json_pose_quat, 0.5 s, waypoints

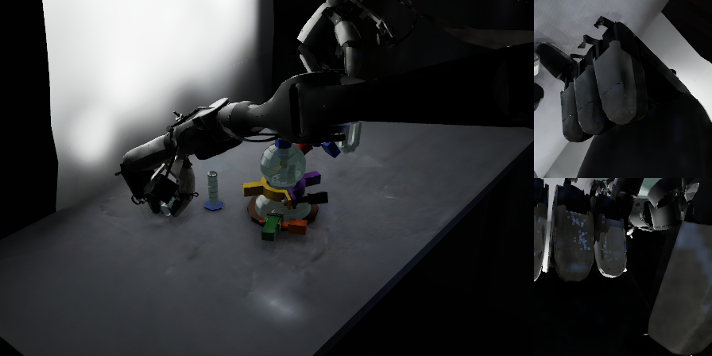R 416 -43 252, -52 79 -32, -72 -21 66, 30, tips 43 102 69, 46 45 74, 27 74 5, 40 74 -9, 51 73 -27. L 611 227 14, 5 -40 -92, 93 34 -10, 24, tips 36 -98 68, 35 -47 70, 12 -75 5, 24 -76 -10, 38 -77 -26. Camera -248 942 737, 56 -66 -51, -76 -65 0
{"right": {"position": [0.416, -0.043, 0.252], "rotation": [0.063, -0.518, 0.626, 0.580], "gripper": 0.030, "thumb": [0.043, 0.102, 0.069], "index": [0.046, 0.045, 0.074], "middle": [0.027, 0.074, 0.005], "ring": [0.040, 0.074, -0.009], "little": [0.051, 0.073, -0.027]}, "left": {"position": [0.611, 0.227, 0.014], "rotation": [0.135, 0.552, 0.808, -0.154], "gripper": 0.024, "thumb": [0.036, -0.098, 0.068], "index": [0.035, -0.047, 0.070], "middle": [0.012, -0.075, 0.005], "ring": [0.024, -0.076, -0.010], "little": [0.038, -0.077, -0.026]}}

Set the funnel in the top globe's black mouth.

{"right": {"position": [0.419, -0.060, 0.245], "rotation": [0.064, -0.502, 0.636, 0.583], "gripper": 0.035, "thumb": [0.043, 0.101, 0.069]}, "left": {"position": [0.612, 0.227, 0.027], "rotation": [0.136, 0.551, 0.809, -0.154], "gripper": 0.000, "thumb": [0.036, -0.098, 0.069]}}
